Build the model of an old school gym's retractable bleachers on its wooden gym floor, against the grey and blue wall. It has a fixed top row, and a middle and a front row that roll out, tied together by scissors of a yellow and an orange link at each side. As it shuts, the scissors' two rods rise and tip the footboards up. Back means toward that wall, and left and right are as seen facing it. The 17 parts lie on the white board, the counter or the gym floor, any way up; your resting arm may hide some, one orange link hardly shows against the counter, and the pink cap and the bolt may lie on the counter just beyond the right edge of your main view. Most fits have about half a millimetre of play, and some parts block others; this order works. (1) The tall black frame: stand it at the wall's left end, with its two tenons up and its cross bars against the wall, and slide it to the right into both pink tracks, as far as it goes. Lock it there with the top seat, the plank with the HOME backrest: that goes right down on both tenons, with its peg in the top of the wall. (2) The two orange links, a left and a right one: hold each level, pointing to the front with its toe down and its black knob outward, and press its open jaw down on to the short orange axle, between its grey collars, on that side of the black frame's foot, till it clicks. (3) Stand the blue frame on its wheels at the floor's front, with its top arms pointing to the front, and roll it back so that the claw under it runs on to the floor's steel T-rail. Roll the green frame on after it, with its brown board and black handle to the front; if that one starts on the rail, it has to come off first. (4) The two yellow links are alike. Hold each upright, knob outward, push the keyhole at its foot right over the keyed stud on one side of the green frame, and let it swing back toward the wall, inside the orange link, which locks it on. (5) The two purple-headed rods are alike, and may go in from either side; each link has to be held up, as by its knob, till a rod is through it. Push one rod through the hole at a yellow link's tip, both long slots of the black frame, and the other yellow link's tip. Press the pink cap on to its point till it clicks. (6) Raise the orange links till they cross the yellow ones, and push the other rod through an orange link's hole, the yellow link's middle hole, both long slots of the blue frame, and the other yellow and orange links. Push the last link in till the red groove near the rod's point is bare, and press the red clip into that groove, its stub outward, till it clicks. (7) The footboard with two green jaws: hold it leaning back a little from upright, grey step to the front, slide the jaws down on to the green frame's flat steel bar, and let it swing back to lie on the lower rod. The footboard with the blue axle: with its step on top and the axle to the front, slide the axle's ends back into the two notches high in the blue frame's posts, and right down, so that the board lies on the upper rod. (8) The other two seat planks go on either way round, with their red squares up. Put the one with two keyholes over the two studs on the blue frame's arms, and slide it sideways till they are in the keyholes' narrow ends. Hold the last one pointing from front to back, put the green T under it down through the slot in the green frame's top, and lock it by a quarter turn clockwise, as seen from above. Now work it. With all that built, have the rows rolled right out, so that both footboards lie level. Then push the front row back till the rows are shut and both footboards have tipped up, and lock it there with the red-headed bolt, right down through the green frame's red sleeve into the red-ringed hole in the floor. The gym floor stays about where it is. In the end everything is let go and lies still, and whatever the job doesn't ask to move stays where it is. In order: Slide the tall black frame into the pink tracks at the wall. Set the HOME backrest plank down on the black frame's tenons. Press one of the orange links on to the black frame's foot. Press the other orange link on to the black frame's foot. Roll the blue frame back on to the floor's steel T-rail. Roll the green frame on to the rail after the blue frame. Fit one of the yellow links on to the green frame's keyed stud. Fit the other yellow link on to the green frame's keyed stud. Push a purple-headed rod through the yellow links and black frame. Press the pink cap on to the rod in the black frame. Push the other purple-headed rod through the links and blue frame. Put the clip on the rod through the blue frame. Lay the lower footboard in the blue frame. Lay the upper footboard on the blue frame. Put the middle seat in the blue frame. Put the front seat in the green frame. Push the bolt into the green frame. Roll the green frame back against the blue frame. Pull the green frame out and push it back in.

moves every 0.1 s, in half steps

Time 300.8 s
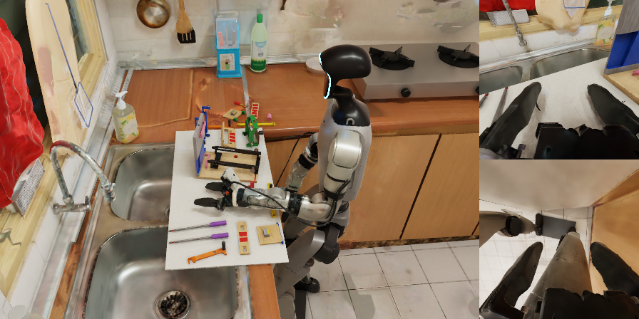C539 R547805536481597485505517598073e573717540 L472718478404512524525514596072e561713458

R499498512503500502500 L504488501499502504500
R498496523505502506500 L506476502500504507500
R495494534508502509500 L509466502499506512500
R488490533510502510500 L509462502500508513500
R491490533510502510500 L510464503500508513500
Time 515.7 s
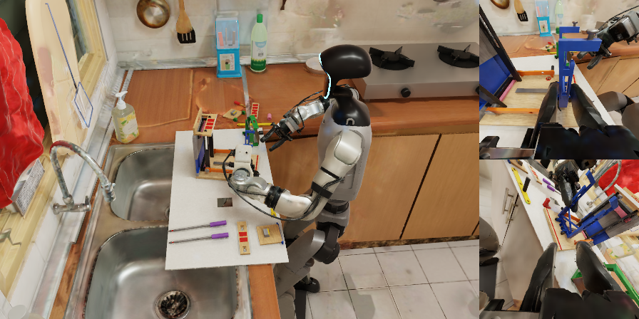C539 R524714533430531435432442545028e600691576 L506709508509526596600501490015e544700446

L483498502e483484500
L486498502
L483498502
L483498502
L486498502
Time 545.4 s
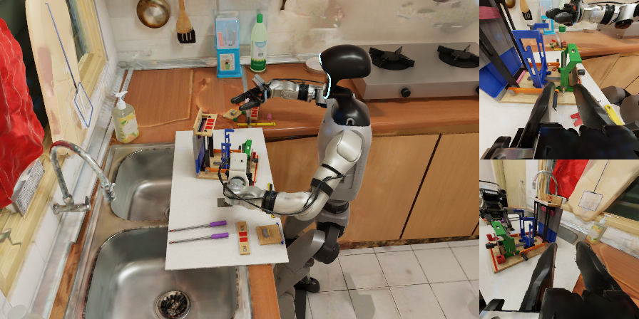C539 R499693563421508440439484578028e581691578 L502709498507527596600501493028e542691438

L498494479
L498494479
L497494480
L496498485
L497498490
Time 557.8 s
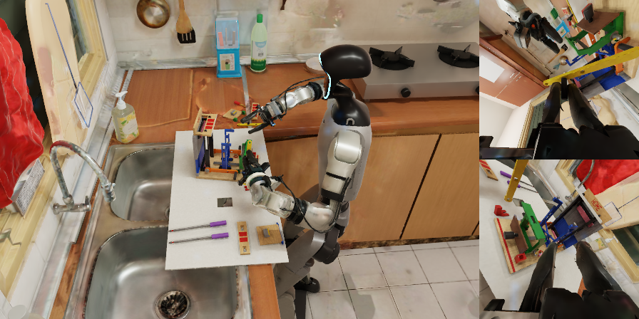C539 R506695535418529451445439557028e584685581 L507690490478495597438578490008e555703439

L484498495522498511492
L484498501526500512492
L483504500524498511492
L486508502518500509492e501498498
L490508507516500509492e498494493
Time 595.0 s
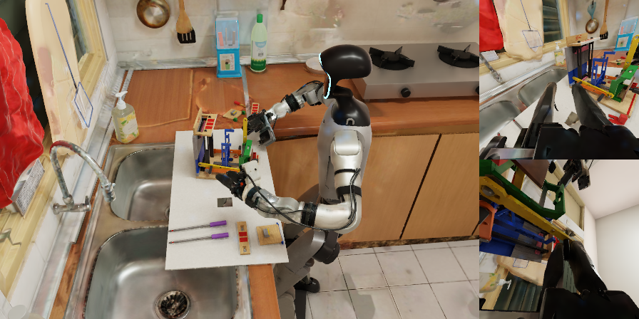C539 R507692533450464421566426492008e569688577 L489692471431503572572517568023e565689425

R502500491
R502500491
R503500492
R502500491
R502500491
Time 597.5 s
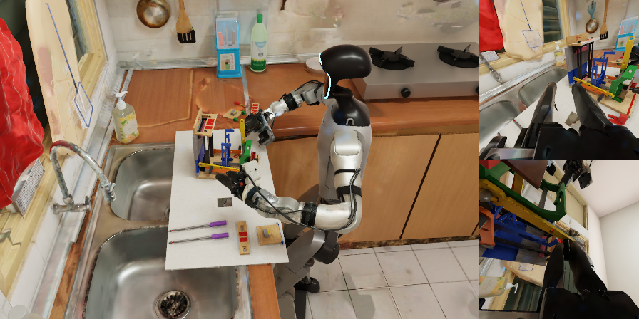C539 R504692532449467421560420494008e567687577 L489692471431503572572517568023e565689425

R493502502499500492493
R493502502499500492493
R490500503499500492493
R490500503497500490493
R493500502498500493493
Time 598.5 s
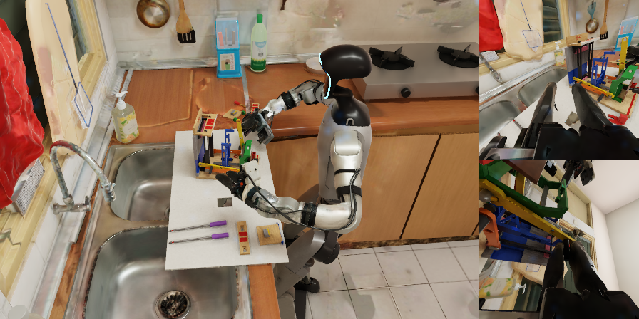C539 R502692532447471421553415496008e566686577 L489692471431503572572517568023e565689425

R492502504499502492493
R492502504499500492493
R492502504499500492493
R493502502498502493493
R492502504498502493493
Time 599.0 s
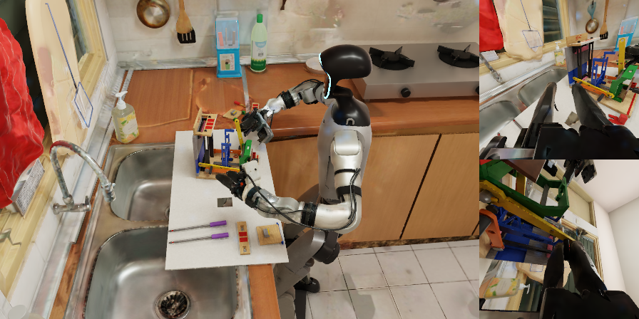C539 R501692532445473421549413496008e565686577 L489692471431503572572517568023e565689425

R492502504498502493493
R492502504499500492492
R490502503499502492492
R490502503499502492492
R490502503499502492492
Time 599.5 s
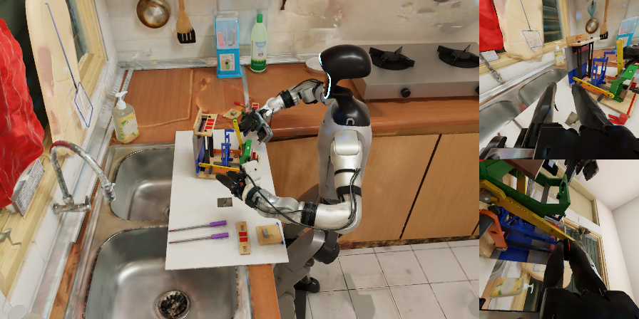C539 R500693532444475421545411497008e565686577 L489692471431503572572517568023e565689425

R492502504499500492492
R492502504499500492492
R492502504499502494492
R492502504499502494492
R492502504498502493492
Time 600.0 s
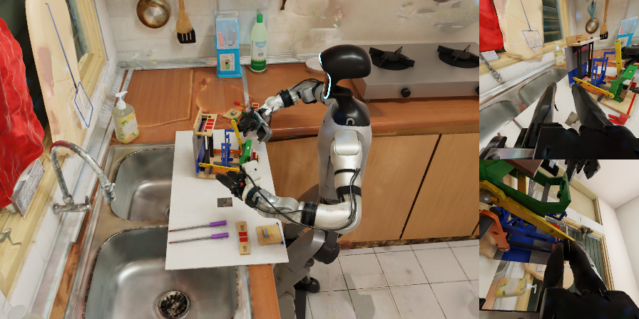C539 R499693532443477421541409497008e564685577 L489692471431503572572517568023e565689425

R489502504499502492492
R489502504499502492492
R490502503499502492492
R492504504499502492492
R492502504499502492492
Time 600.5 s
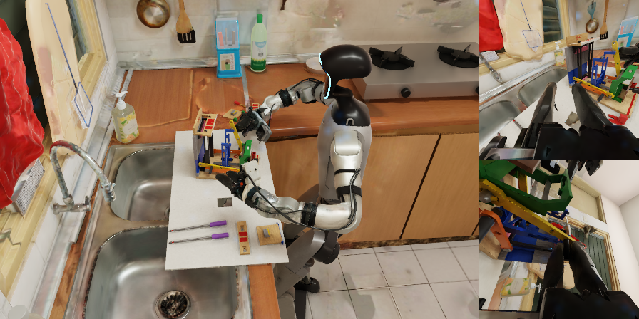C539 R498693532442479421537407498008e564685577 L489692471431503572572517568023e565689425

R492502504499500492492
R492502504498500493492
R492502504498502493492
R492502504499502492492
R492502504499502492492
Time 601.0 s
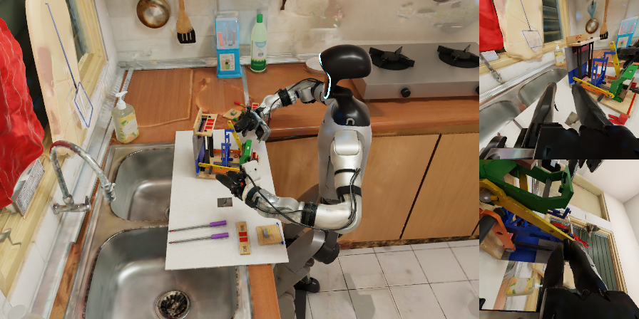C539 R497694533441481422533406498008e563685576 L489692471431503572572517568023e565689425

R492502504499500492492
R491502506499502492492
R491504506499502492492
R491504506499502492492
R492504504499502492492
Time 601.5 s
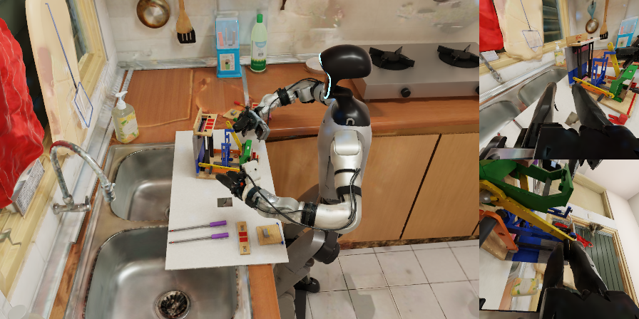C539 R495694533440484421528404499008e562684576 L489692471431503572572517568023e565689425

R492502504499502494492
R492502504499502494492
R492502504499502494492
R492502504499502492492
R492504504499500492492
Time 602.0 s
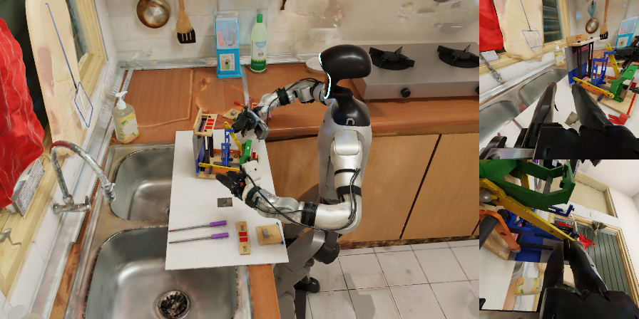C539 R494695533439486422524403499008e561684576 L489692471431503572572517568023e565689425

R491504506499500492492
R491504506499502492492
R491502506499502492492
R491502506499502492492
R492502504499502494492
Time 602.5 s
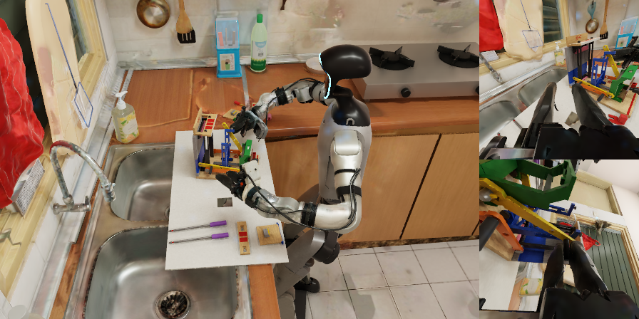C539 R493696533439488422519402500008e560684575 L489692471431503572572517568023e565689425

R494502505499502494492
R492502504499502494492
R492502504499502492492
R491502506499502492492
R492502504499502492492
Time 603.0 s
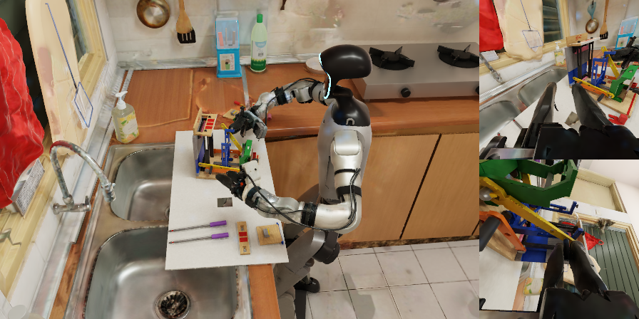C539 R492696533438491422515401500008e560684575 L489692471431503572572517568023e565689425

R491502506499502492492
R491502506499502492492
R491502506499502492492
R494502505
R494500505499502494492
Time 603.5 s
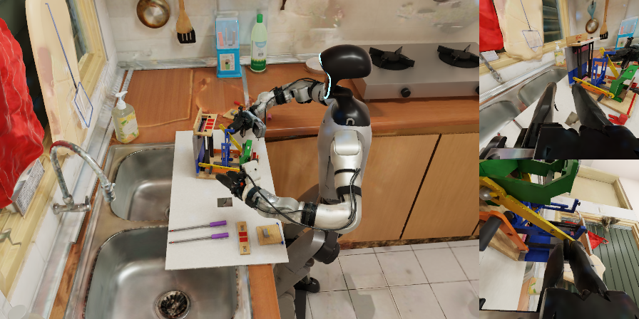C539 R491697533438493422510401500008e559684574 L489692471431503572572517568023e565689425

R492500504499502494492
R492502504498500493492
R492502504498502493492
R492502504498502493492
R492502504499502492492
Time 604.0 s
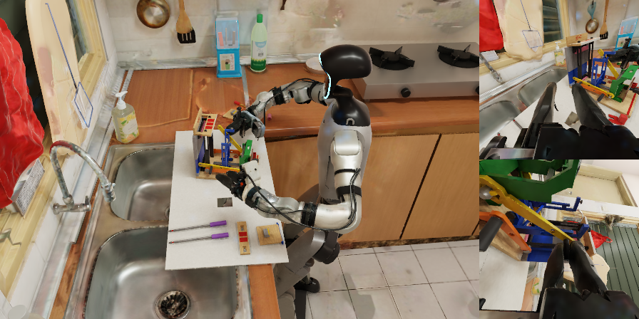C539 R490698533437495422506400501008e558684574 L489692471431503572572517568023e565689425

R492502504499500492492
R492500504499500492492
R494500505
R494500505499502494492
R492500504499502494492
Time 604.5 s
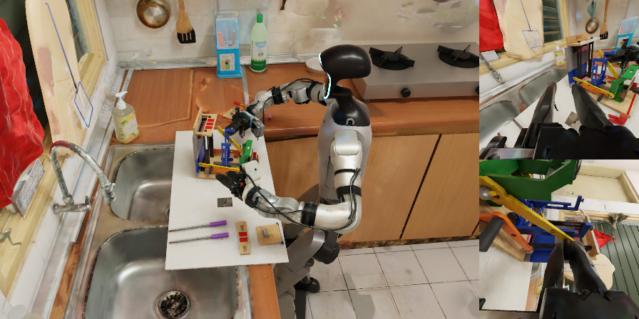C539 R490699533438498422502400501008e557683573 L489692471431503572572517568023e565689425

R492500504498502493492
R492502504498502493492
R492500504498502493492
R492500504500500493492
R492500504499500492492
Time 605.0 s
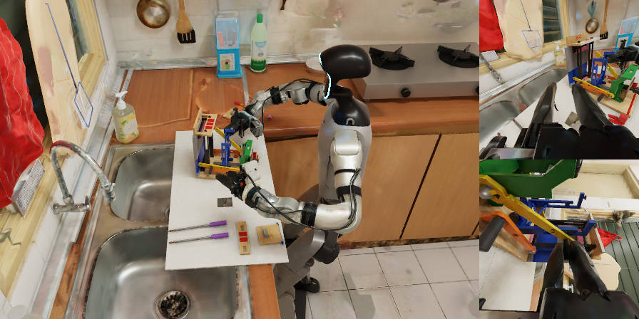C539 R488700533438501422496400502008e555683572 L489692471431503572572517568023e565689425

R492500504498500493492
R495500504
R495500504499502494492
R494498505499502494492
R492500504499502494492
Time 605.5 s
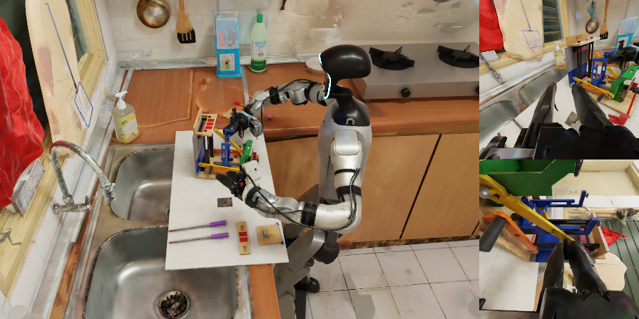C539 R488700534438503422493400502008e554683571 L489692471431503572572517568023e565689425

R492500504499502494492
R492500504498502493492
R493498502498500493492
R493500502498500493492
R492500504498500493492
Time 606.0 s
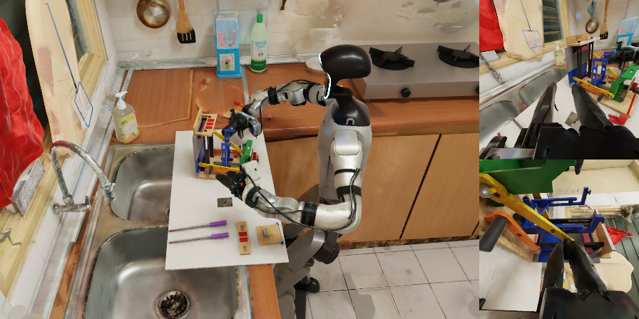C539 R487702534438505421488401503008e553683570 L489692471431503572572517568023e565689425

R495498504
R495498504499502494492
R495498504499502494492
R494498505499502494492
R492500504499500494492
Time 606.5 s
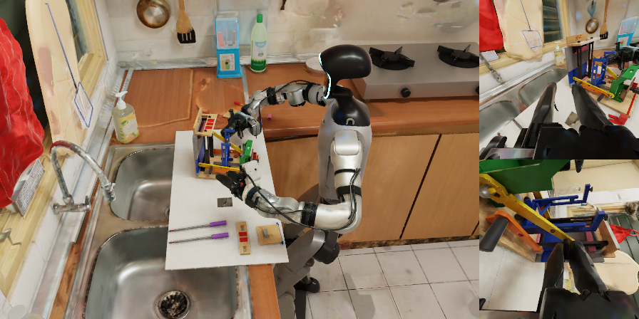C539 R486703534439508421483401503008e552683569 L489692471431503572572517568023e565689425

R493500502499500494492
R494498505499502494493
R495500504498502493492
R493500502498502493492
R495498504
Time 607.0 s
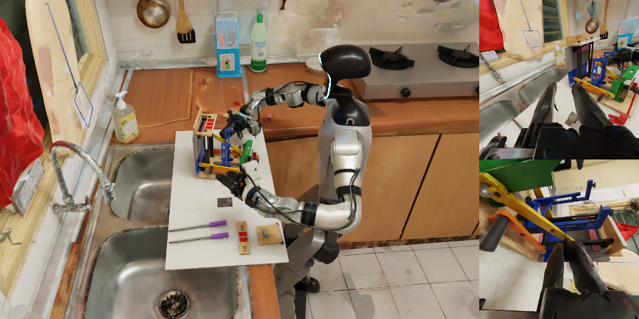C539 R485704534439511422478402504008e550684567 L489692471431503572572517568023e565689425

R496494502
R496494502
R496494502
R496494502
R496494502
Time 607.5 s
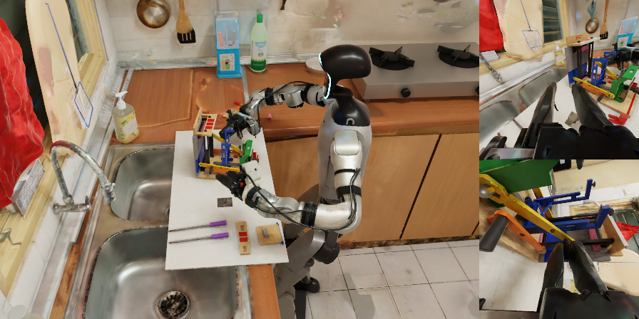C539 R485704534439511421478403504008e550684567 L489692471431503572572517568023e565689425

R498496503
R499498502
hold
hold
hold
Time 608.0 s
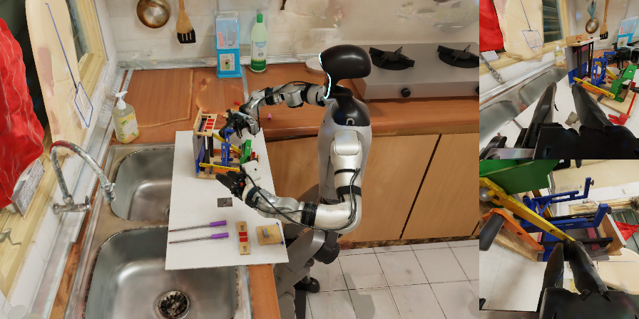C539 R485703534439510422478403504008e550683567 L489692471431503572572517568023e565689425

hold
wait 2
L484494485506486495512
L468486469513472490512
L459488457518464483506
L461494456519464482500
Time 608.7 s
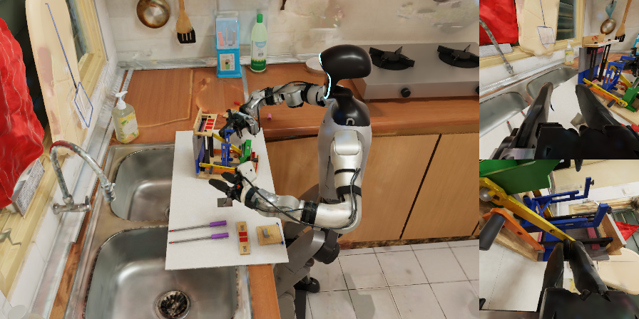C539 R485703534438510422478403504008e550683567 L484691465420504560561508579034e565688425

L463504455517464478500
L466510455517464478500
L473516455515464474500
L478520456515464474500
L484526458512466471500
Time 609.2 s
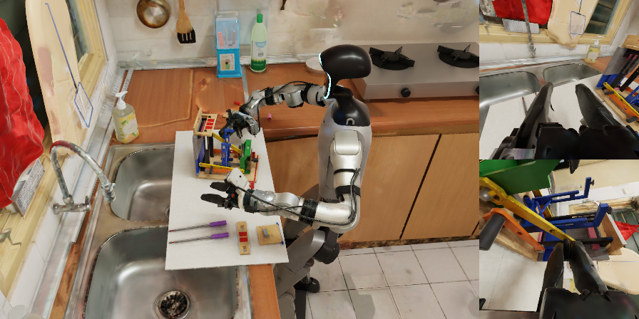C539 R485703534438510422478403504008e550683567 L478695455408515537536490593034e564688425

L487528460510468470500
L495534464508468469500
L502536464507470468500
L509538467503472465500
L514540471502474464500
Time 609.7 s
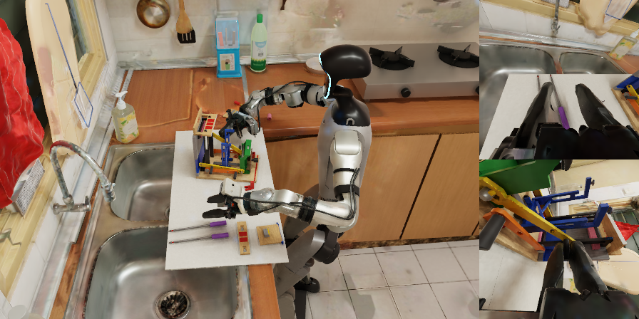C539 R485703534438510422478403504008e550683567 L478702448408535518511481597034e563687425

L524540475497476463500
L530542477496478462500
L536538482493482462500
L534532485492486467500
L532524491493490472500
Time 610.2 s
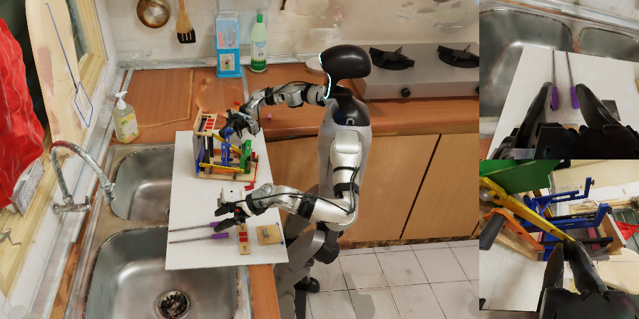C539 R485703534438510422478403504008e550683567 L485711442420561500489485598034e562684424

L518514496496494485500e494512505
L517510498495498486500e495516506
L516506495494498488500
L517504490492498487500
L516506495494498488500
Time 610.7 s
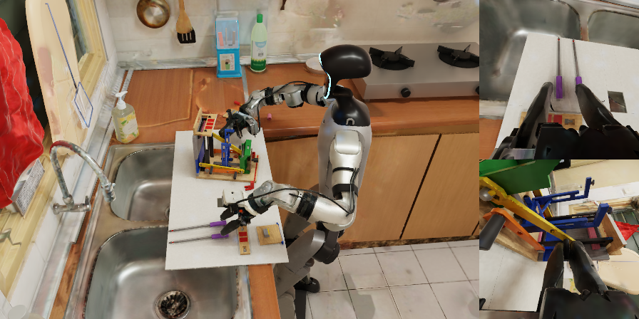C539 R485703534438510422478403504008e550683567 L489713441428569495485491598034e561685425

L515506496496498489500
L515506496496498489500e496510505
L516506499496500489500e495514506
L508502499498500493500
L504500495
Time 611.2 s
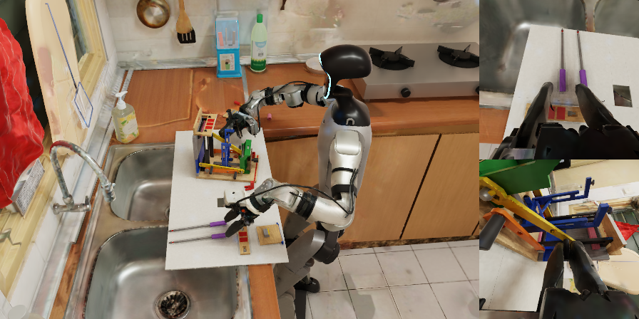C539 R485703534438510422478403504008e550683567 L491714441432573492484495599034e561686425

hold
hold
hold
L494514501502500491500
L490526500503502482500
L490538500504502475500
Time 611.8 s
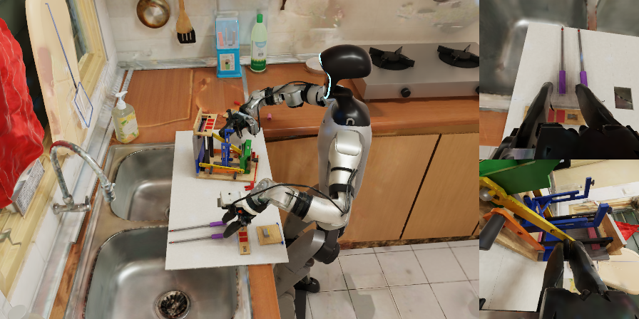C539 R485703534438510422478403504008e550683567 L490716441436577493483495598034e557686426

L495538496502502477500e466508515
L497534498503502480500e471512518
L501522496500500487500
L499516492498500489500
L498518499498502489500
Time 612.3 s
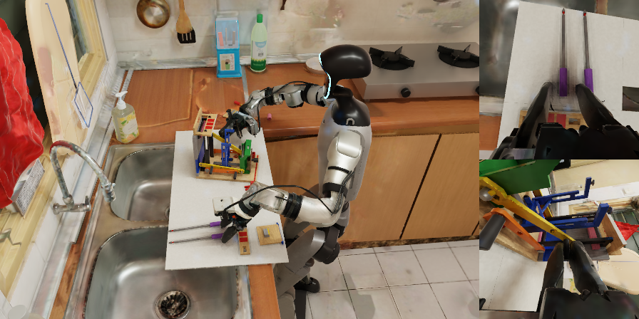C539 R485703534438510422478403504008e550683567 L488721441445584496484494598034e552687429

L496518499500502487500e474508518
L496520499501502486500e474510518
L497516498501500488500
L499508492498500493500
L501508498
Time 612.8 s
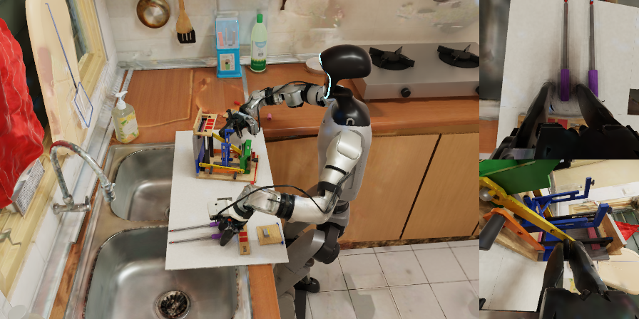C539 R485703534438510422478403504008e550683567 L488724440452587496483495598034e548688431

hold
hold
L500502503498502499466
L500500503498502499466
L499500502500500500481
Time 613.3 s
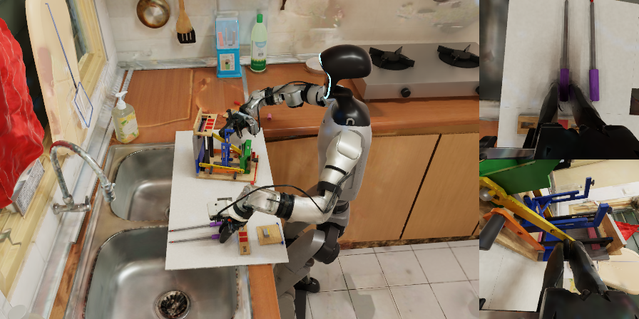C539 R485703534438510422478403504008e550683567 L488724440452588496484496599013e548688431

L499500502500500500488
L499500502500500500488
L500500500500500500488
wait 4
L498484499498498513490
L498468499497498528490
L496452502496498539490
L489442504495498544490
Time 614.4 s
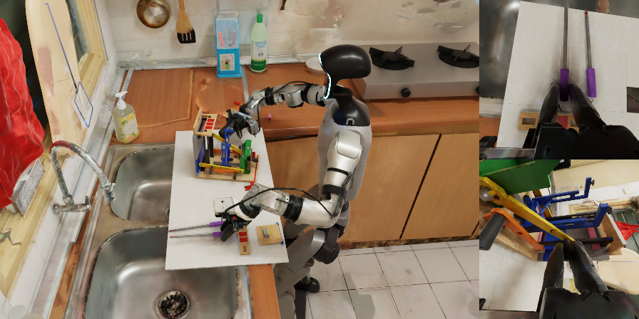C539 R485703534438510422478403504008e550683567 L488721440441580494484495599013e553690429

L486436482486506542490e532512494
L487436458478516536490e530492483
L483442450470520530490
L476450455467520528490
L466456472470520530490
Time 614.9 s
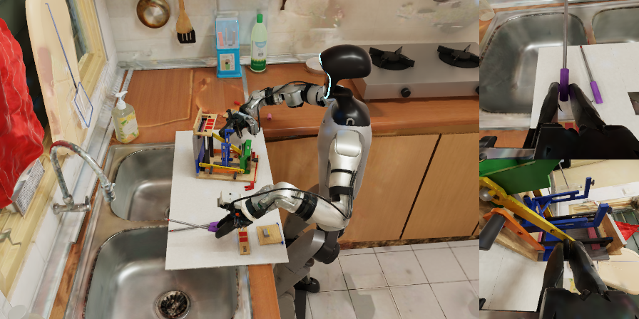C539 R485703534438510422478403504008e550683567 L485710433423563491496508600013e559689426

L464462478470520530490
L461466486470520530490
L460468490470522530490
L461470496472524531490
L464474495471524528490
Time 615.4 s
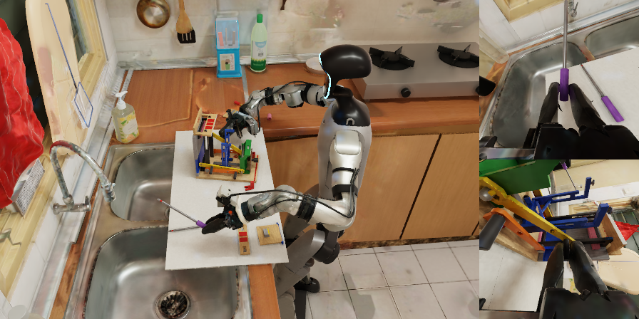C539 R485703534438510422478403504008e550683567 L477704432410543496509527596013e561686425

L466476502472526527490
L471478506471526526490
L473482512470528523490
L478486516469530522490
L483492520468532519490
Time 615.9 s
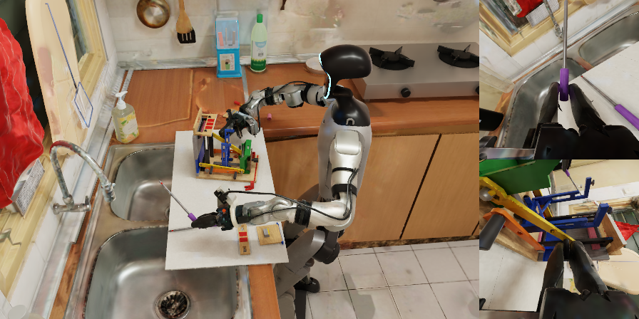C539 R485703534438510422478403504008e550683567 L471702435404528509522547585013e560686425

L486496522470532517490
L488502526469532515490
L492508527469532512490
L496516529470532507490
L499518532468532506490
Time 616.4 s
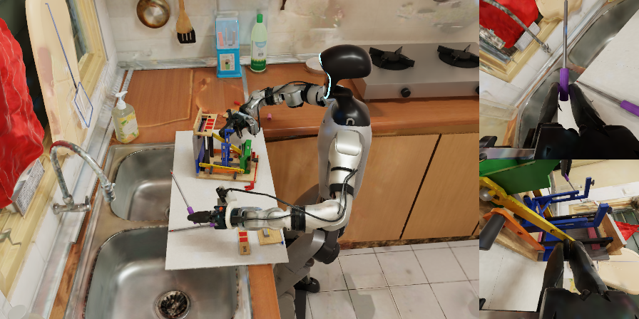C539 R485703534438510422478403504008e550683567 L469703441407523527536567566013e557687426

L499522534469532505490
L501526536468534503490
L501528536469532502490
L503532537469532502490
L500530540469532502490
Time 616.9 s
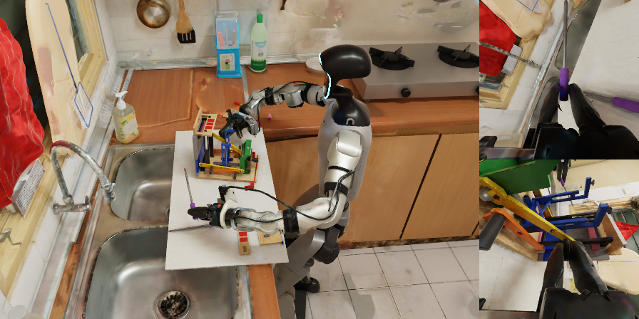C539 R485703534438510422478403504008e550683567 L468707448414528542546579541013e553687428

L499530542469532502490
L499526544469532502490
L499522542473528502490
L499516532479522502490
L498512526486516502490
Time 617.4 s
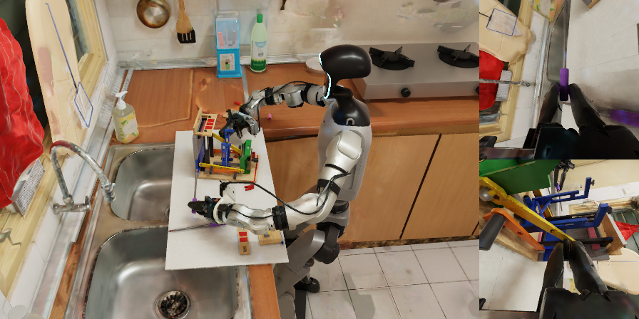C539 R485703534438510422478403504008e550683567 L468712458425536555550586512013e546687432

L496506522488512503490
L494502521490510503490
L495498516492508504490
L495498516495508504490
L495498516495508504490
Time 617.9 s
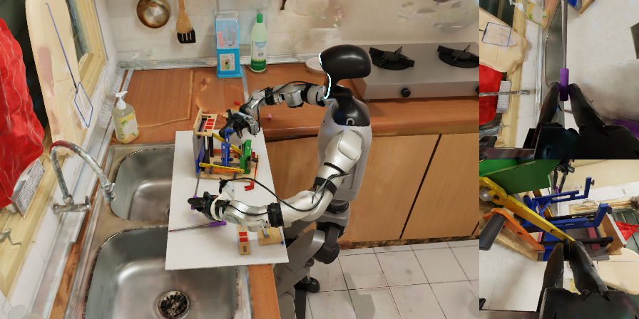C539 R485703534438510422478403504008e550683567 L467712463429539558549587502013e543686434

L494496518495508504490
L496496512495506504490
L495496506
L496496502
L497496500
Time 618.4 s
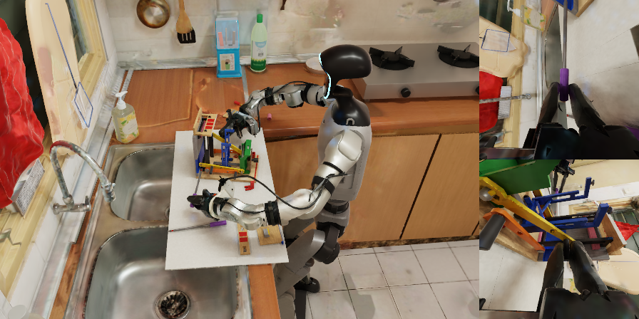C539 R485703534438510422478403504008e550683567 L466713464430540559548588498013e542686435

L499496502
L499494502
L499496502
hold
hold
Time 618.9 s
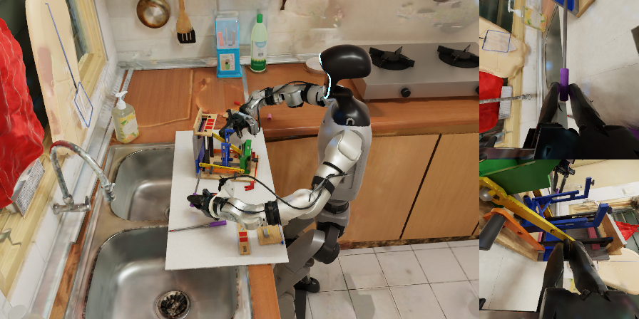C539 R485703534438510422478403504008e550683567 L466712465430539560548588498013e542686435

hold
L496500505
L496502509
L495506514
L495510514
L494508518
L494508515
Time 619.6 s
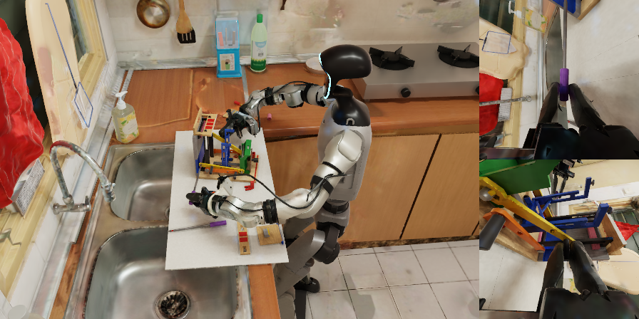C539 R485703534438510422478403504008e550683567 L465713468430539560547588499013e541687436

L495510514
L498508516
L499506512
L501502516
L504506515
